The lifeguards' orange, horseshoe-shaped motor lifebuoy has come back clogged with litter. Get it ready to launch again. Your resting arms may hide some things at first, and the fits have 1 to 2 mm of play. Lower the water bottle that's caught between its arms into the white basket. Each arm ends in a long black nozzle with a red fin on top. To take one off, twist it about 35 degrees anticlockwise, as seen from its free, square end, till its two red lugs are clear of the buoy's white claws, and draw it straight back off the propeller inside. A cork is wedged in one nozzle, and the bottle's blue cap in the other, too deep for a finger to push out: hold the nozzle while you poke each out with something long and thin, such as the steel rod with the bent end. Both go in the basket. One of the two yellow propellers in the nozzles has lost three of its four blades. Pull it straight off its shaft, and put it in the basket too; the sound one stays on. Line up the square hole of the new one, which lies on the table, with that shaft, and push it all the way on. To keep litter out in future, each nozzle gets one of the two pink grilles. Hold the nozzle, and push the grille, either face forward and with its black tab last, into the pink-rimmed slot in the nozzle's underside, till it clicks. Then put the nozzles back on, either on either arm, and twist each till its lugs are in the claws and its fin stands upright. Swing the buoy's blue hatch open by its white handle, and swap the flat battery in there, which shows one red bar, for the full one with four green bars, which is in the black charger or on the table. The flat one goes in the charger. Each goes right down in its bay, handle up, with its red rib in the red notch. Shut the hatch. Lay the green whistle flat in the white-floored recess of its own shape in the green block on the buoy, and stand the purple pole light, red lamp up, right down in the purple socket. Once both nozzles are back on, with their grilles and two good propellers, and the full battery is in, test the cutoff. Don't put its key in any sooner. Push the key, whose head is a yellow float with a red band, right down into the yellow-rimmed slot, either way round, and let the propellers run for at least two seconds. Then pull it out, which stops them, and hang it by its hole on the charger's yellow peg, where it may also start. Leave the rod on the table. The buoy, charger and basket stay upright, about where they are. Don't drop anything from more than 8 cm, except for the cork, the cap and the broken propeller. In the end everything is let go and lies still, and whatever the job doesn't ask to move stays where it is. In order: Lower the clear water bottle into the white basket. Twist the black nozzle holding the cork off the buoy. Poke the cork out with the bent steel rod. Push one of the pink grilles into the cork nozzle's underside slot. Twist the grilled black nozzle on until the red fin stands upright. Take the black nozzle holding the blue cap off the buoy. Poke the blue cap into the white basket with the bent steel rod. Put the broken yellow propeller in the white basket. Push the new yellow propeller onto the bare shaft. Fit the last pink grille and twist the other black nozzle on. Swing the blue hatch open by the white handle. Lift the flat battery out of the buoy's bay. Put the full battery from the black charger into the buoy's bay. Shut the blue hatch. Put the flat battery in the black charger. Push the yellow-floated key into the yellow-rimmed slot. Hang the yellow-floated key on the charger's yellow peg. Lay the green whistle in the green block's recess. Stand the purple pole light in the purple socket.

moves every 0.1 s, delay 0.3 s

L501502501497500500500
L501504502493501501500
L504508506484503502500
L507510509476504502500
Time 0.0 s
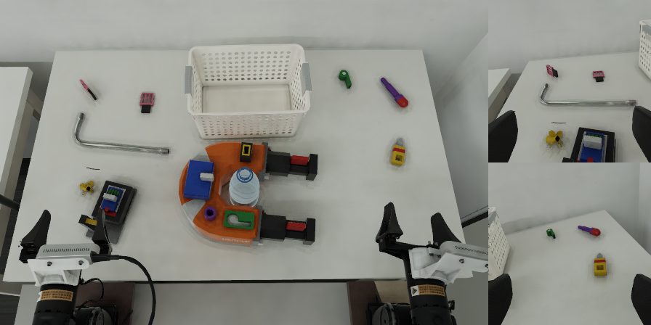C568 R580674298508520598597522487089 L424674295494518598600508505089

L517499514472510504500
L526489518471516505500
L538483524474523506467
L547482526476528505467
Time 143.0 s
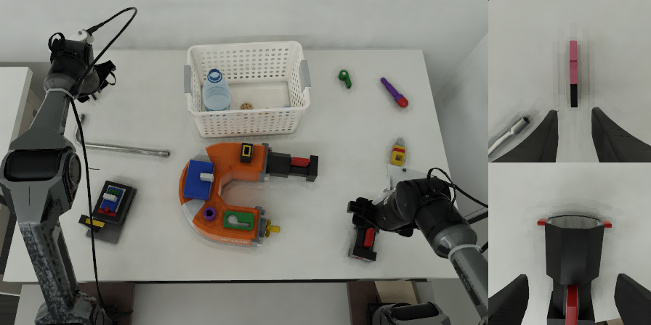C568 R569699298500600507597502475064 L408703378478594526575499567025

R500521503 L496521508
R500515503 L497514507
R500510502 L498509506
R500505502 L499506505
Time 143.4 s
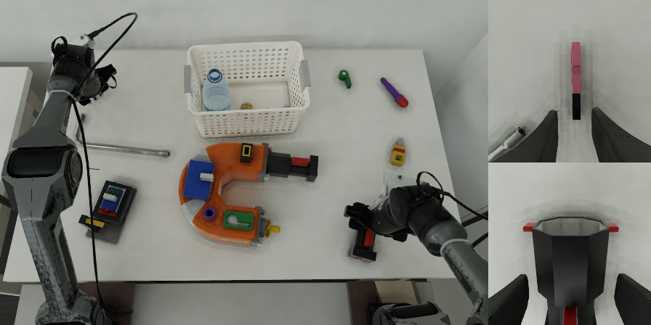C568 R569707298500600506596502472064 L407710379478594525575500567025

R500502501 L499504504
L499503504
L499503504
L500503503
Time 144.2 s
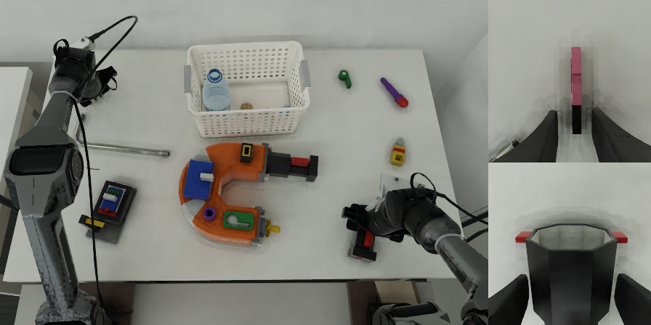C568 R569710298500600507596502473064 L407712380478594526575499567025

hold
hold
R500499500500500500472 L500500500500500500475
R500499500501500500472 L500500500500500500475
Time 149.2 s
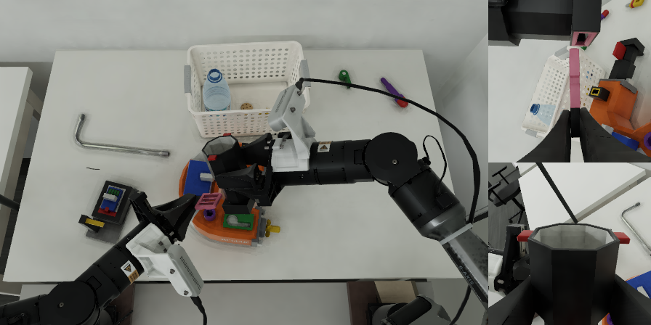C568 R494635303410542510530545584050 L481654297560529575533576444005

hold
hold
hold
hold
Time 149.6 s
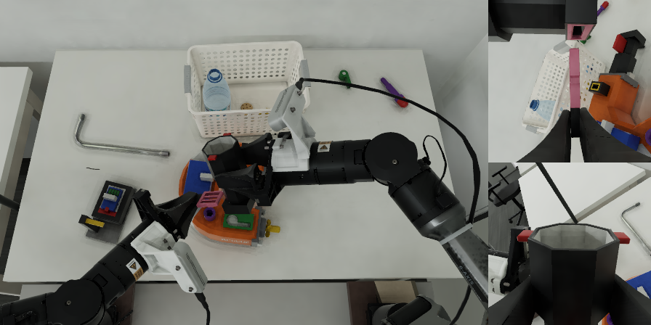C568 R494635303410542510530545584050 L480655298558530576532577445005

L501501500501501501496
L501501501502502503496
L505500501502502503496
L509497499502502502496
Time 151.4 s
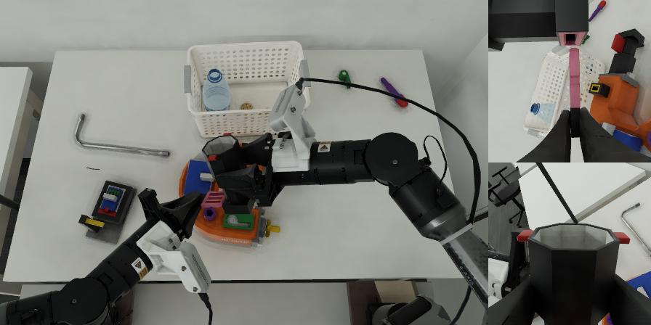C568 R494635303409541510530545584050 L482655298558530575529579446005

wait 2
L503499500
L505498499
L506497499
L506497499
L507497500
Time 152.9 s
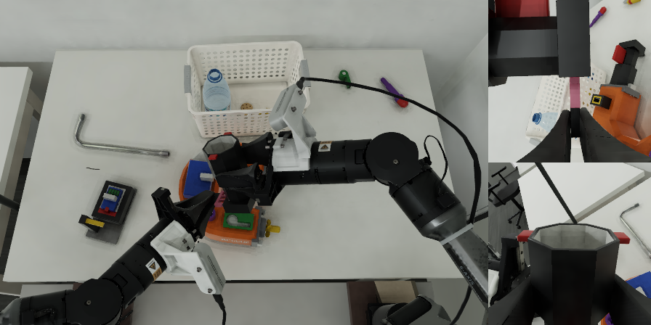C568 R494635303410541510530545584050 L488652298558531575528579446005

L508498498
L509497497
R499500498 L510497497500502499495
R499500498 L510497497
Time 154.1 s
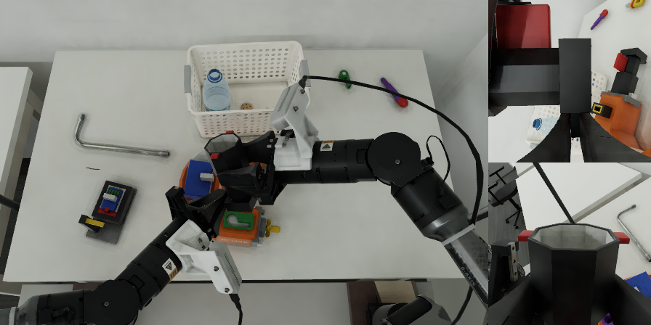C568 R495635304410542511531543585050 L493650298556531577529579446005

R497501498
R497501498
R498501498 L499502500
R498501498 L496503501
R498501498 L497503501500500500518
R498501498 L498503500500501500518
L498503500500501500511
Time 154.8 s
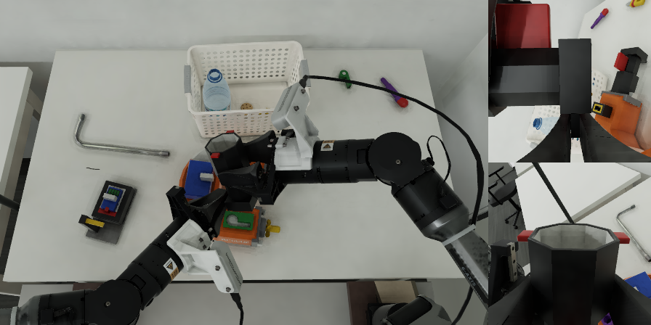C568 R495635304410542512531543585050 L493650298556531577529579446005

R503503504 L498502500
R503504504 L498501500
R503504504
R503504504 L492500497
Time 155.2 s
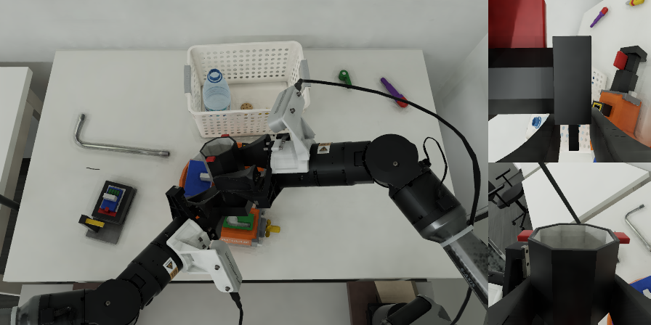C568 R494634302409540509529546584050 L492651298555532577529579446021

R503503504 L486500495
R502503502 L474501492500499499500
R501503501 L465503491499498500500
L453499508492488495500
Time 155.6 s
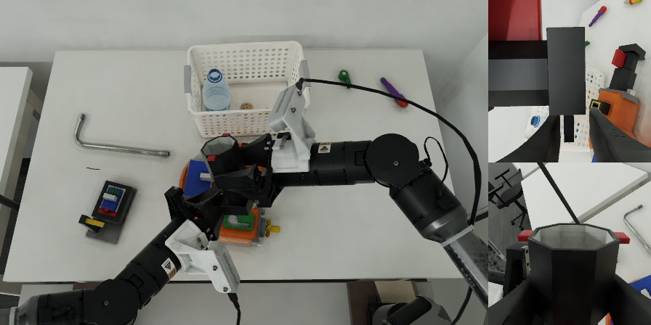C568 R494634303409540510529546584050 L491651298556532576529579446021

L446496526486479489500
R505502498501500496490 L445493537482473485500
R510502495503500493490 L450489539480473483500
R524506489507499484490 L459487535482477482500
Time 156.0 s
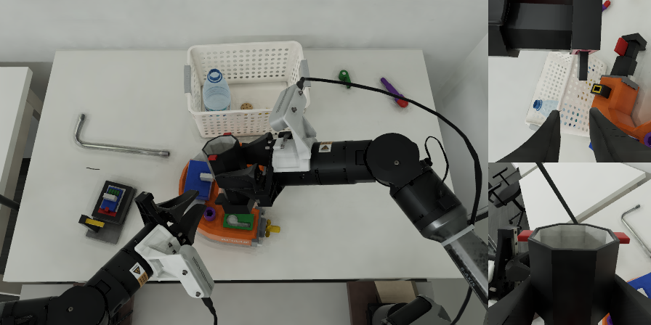C568 R494634303409541510530545584050 L476651299549534580540573445021

R536505483512499477490 L466485532484481482500
R548516480516498470490 L470484533486481481500
R555529480518498466490 L471482536487481480500
R555544484519498466490 L468481541486478478500
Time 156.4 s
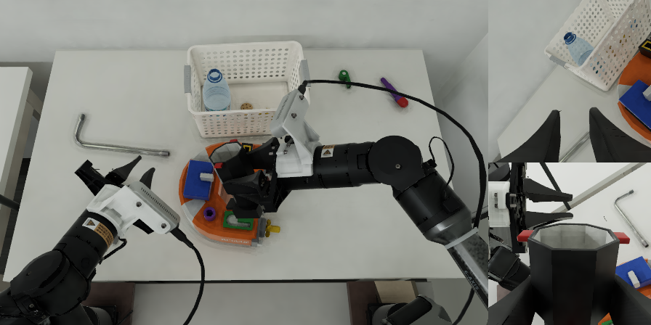C568 R501638300417555510534535587050 L455649312523546586572551453021

R554555488518499466490 L464479545486476477500
R550564495518499466490 L464478546487476477500
R547566501519500467490 L465478545489476478500
R541568508520499468490 L472478539493480481500
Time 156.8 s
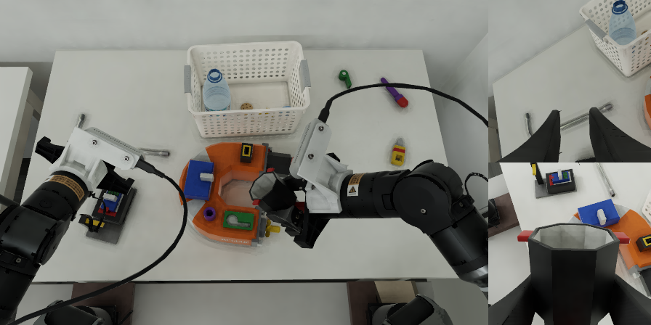C568 R519651292442579519536504593050 L440647322507562578592527470021

R536568513522498469490 L478479534495483483500
R528568517522497469490 L488482526499488486500
R522567520523496469490 L496483520502492488500
R512558523522495472490 L503484514505497491500
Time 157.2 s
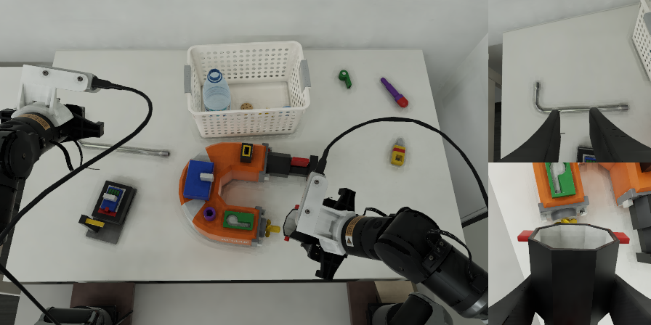C568 R536678288478592531529475593050 L425644334496577564600508497021

R505550523520494475490 L507484511507500493500
R490537522517493483490 L510484509509501495500
R478527521514493489490 L510484509509502495500
R475514518511492493490 L510484509509502495500
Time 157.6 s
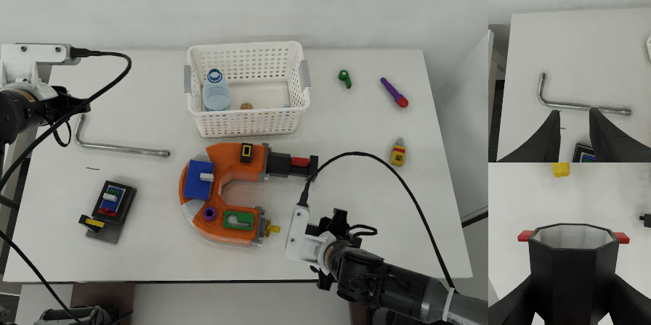C568 R541697290504590544519456588050 L422644336496580560600503503021

R477503516509493495490 L510484509509502495500
R482496515508493496490 L508485509509502496500
R487495513507493497490 L505487507507501498500
R493495512507494496490 L503491503505501499500
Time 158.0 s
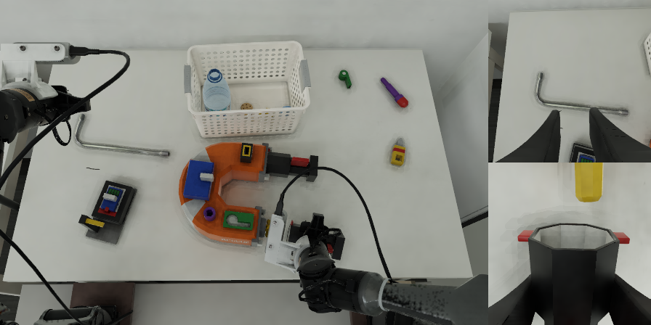C568 R535705293509587549515450585050 L424644337498579561600500503021

R495495511507494496490 L501494501
R496495511507494496490 L501497500
R497494511507494497490
R498494511507494497490
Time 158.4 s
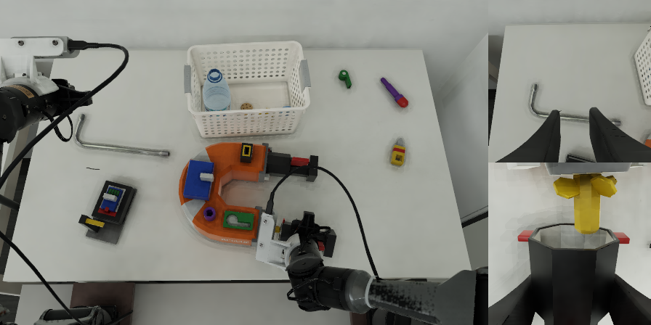C568 R532705293509586550515450585050 L425641338500575566600499502021

R498495511507494497490
R498495510506494497490
R499495508505495497490
R500496506504496497490
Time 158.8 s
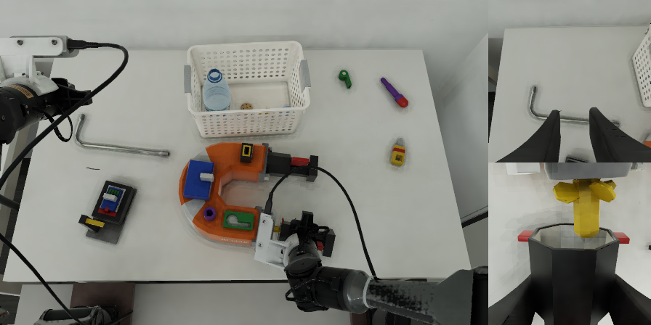C568 R531705294509586551514448584050 L425640338500575566600498501021

R501497504502498498490
R503498503
R503499502
R502499501
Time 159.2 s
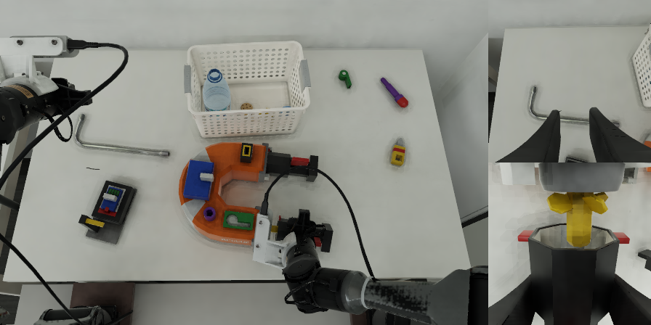C568 R530704296507584554510445583050 L425640338500575566600498501021

R502499501
hold
hold
hold
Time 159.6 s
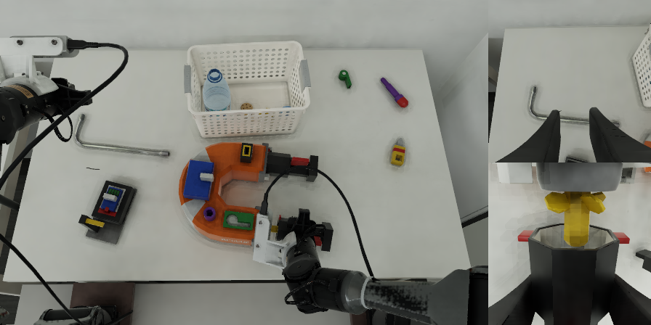C568 R531704296508583555509445583050 L425640338500575566600498501021

hold
R500499501501498501490
R499498501502497502490
R496499501502497502490
R492500500
R492500499
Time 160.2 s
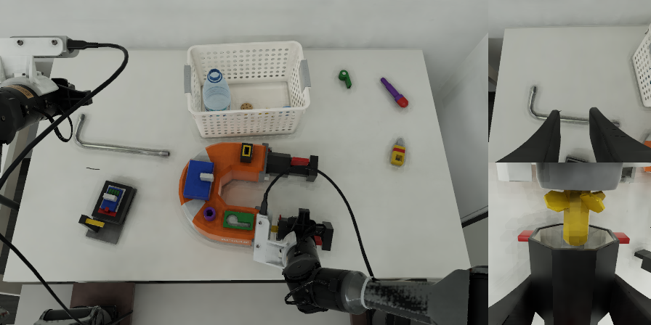C568 R531704296507583556507444582050 L425641338500575566600498501021

R493501498
R493501499
R493501499
R493501498
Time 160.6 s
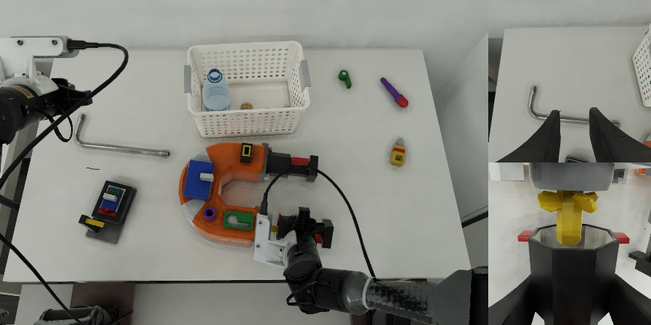C568 R530703297507582557507443582050 L425641338500575566600498501021

R493501498
R495501499
R496501499
R498500499
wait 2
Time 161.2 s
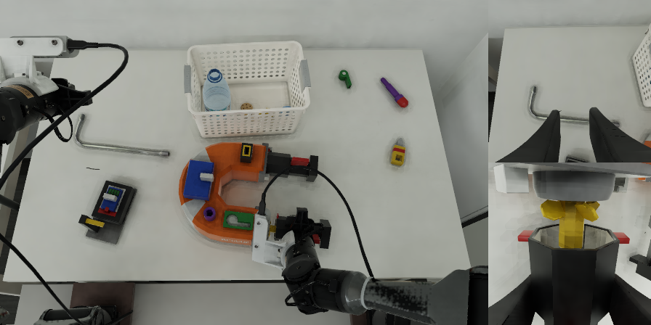C568 R529704297506582557507443582050 L425641338500575566600498501021

hold
R497500500
R494500501
R494500500
R494500500
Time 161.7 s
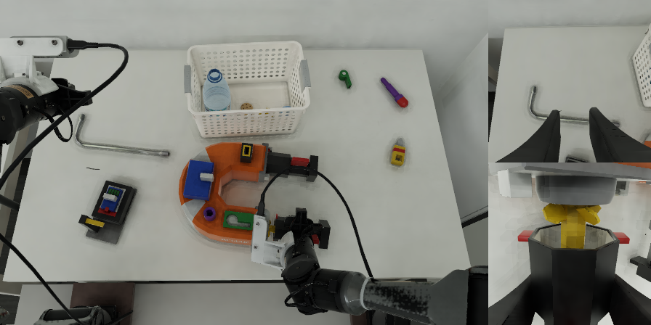C568 R529704296505582557507443582050 L425641338500575566600498501021

R494500501
R495500501
R495500501
R495500500
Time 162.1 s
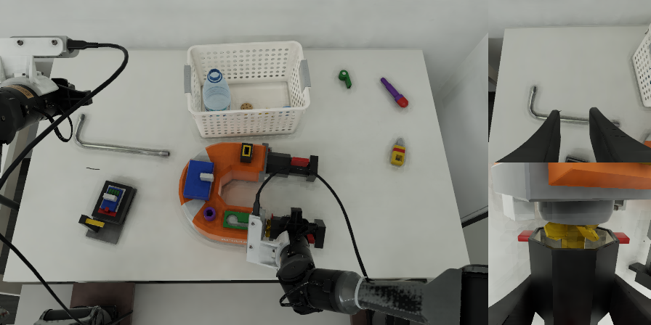C568 R526704297504582557507443582050 L425641338500575566600498501021

R496500500
R496500500
R496499500
R497499500
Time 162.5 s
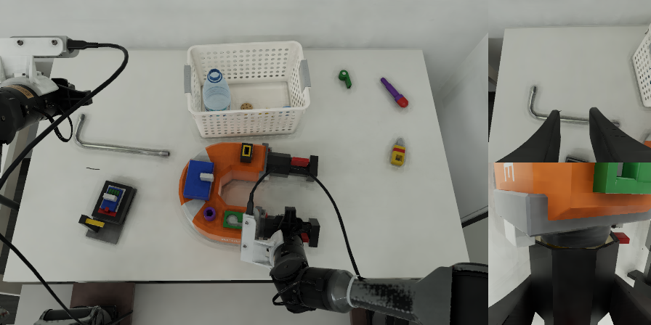C568 R523704297504582557507443582050 L425641338500575566600498501021

R497499500
R495499500
R494499500
R500500500
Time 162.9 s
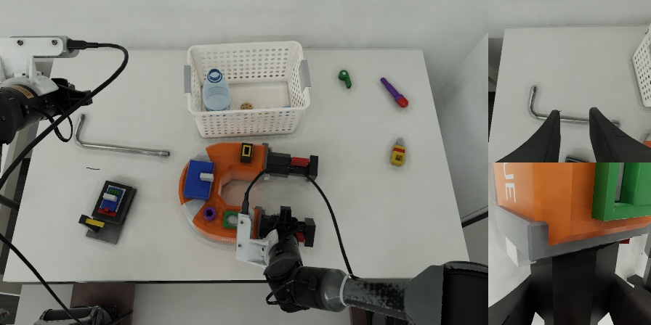C568 R521704297505582557507443582050 L425641338500575566600498501021

R500500500500500500490
hold
hold
R499500500495499501490
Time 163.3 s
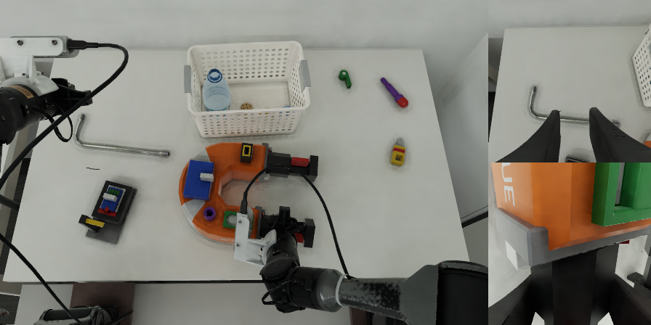C568 R521704297507582557508443582050 L425641338500575566600498501021

R499500501490498502490
R498500500486498503490
R498500500485498504490
R498501500485499504490
R497500500485499504490
R498500500484500504490
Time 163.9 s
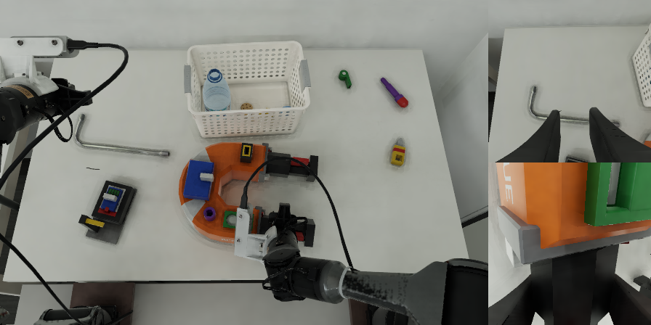C568 R521704297506588547507453588050 L425641338500575566600498501021

R498500500484500504490
R498501499484501505490
R497500500484499504490
R497500500484500504490
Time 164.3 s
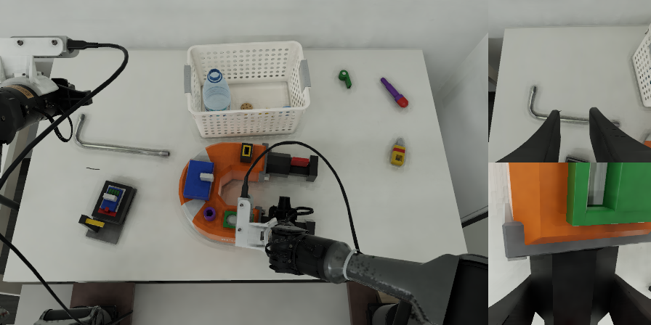C568 R521704297504595531508469595050 L425641338500575566600498501021

R497500499485500504490
R497500499486500505490
R497500499486500505490
R497500500489500504490
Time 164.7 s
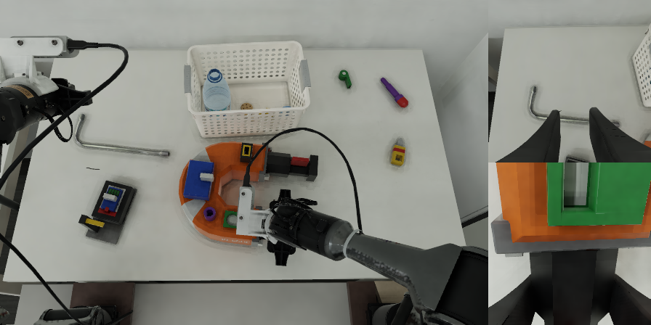C568 R521704297503599514509486599050 L425641338500575566600498501021

R497500500492501504490
R497500500496501503490
R497500500498501503490
R497500500499501503490
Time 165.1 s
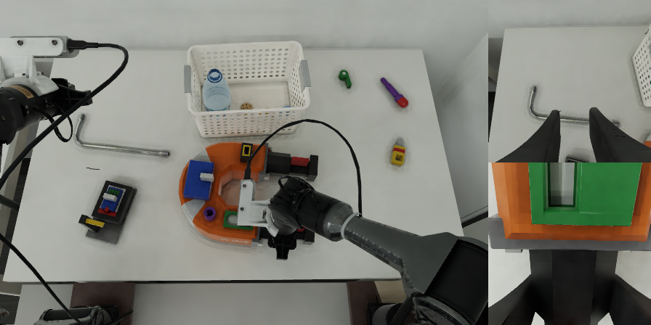C568 R521705297501600502509498600050 L425641338500575566600498501021

R497500500499501503490
R497500500499501503490
R497500500
hold
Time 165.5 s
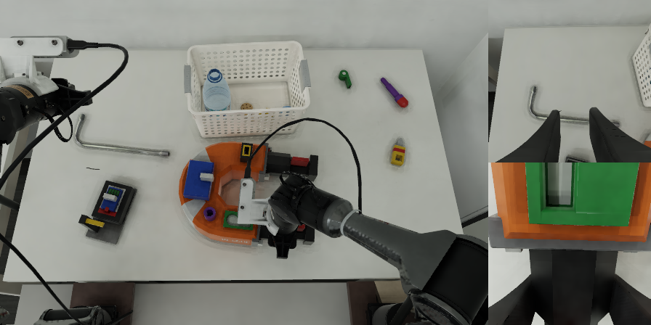C568 R521705297501600500509499600050 L425641338500575566600498501021

hold
hold
hold
R499500500500500500515
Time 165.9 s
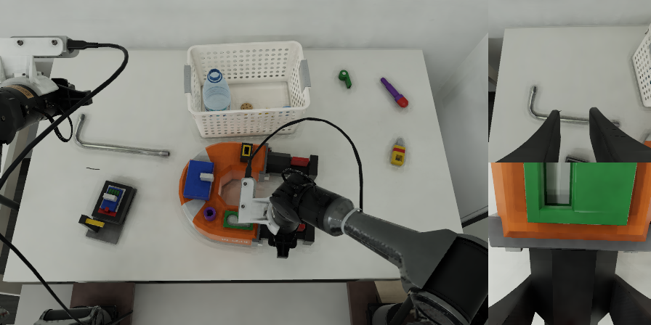C568 R521705297500600500509500600050 L425641338500575566600498501021

R500500500500500500515
R500500500500500500510
hold
R501494499
R501488499
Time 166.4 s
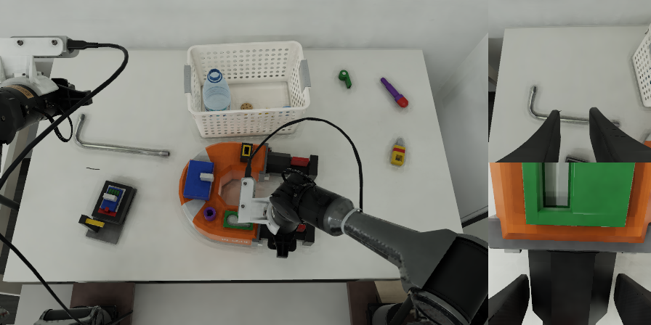C568 R521705297500600500509500600063 L425641338500575566600498501021

R501471499
R501456499500500501500
R492453506501500508500
R483458511501499514500
R474465516502499519500
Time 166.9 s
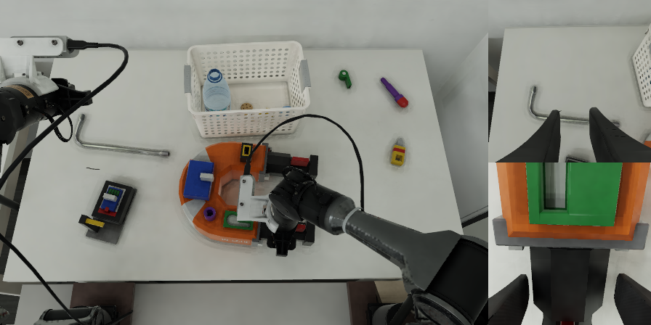C568 R520699298499600500509500600063 L425641338500575566600498501021

R469469519502499522500
R466473520503499524463
R463475523504500525463
R461479524505500526477
